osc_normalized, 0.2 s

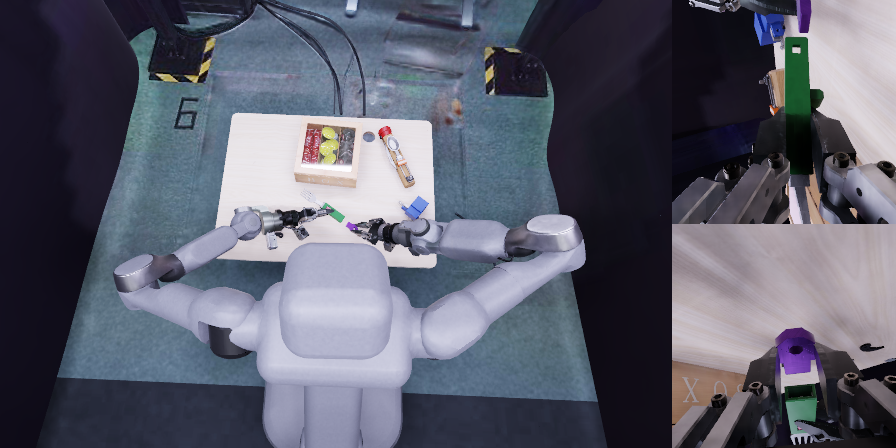R 365 -53 62, 27 70 -66, -89 45 10, 25. L 411 32 95, 30 -90 -31, 6 34 -94, 14. Camera -40 0 1374, 30 1 -95, 4 -100 0

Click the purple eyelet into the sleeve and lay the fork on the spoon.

[0.019, 0.024, 0.012, 0.002, 0.000, -0.019, 1.00, -0.003, 0.000, -0.016, -0.003, 0.025, 0.003, 1.00]
